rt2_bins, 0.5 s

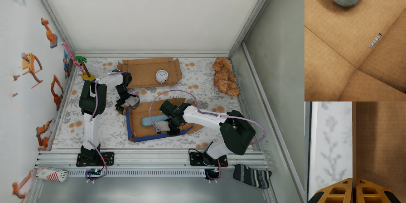R 132 -94 49, -13 22 -97, 98 16 -10, 2. L 298 132 26, -41 -27 -87, -74 65 15, 93. Camera -179 -1 946, 50 0 -87, 0 -100 0

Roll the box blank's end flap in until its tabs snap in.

0 128 127 128 127 128 128 255 110 124 134 124 124 146 2
